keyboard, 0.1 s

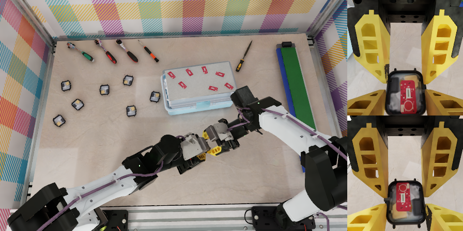R 97 788 198, -80 50 -34, -40 -2 91, 37. L 68 786 185, 78 53 35, 41 0 -91, 37. Camera 902, -2 93 36, 100 2 0

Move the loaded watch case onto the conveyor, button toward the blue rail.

R> d3 w1 x37 L> a2 f1 s2 z19
